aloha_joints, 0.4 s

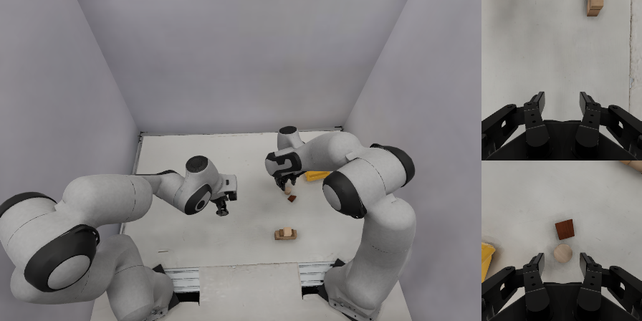R joints -7 20 -20 -131 7 134 122, 434 -203 58, -23 -13 -97, -50 87 0, 50. L joints -4 -19 22 -161 -5 152 9, 288 89 172, 1 -22 -97, -100 -1 0, 50. Camera -151 49 1168, 55 -2 -84, -3 -100 1
[-0.071, -0.328, 0.386, -2.817, -0.094, 2.661, 0.154, 0.59, -0.126, 0.346, -0.351, -2.283, 0.120, 2.339, 2.130, 0.58]

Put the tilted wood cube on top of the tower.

[-0.071, -0.328, 0.386, -2.817, -0.094, 2.661, 0.154, 0.59, -0.130, 0.377, -0.341, -2.294, 0.138, 2.378, 2.133, 0.58]
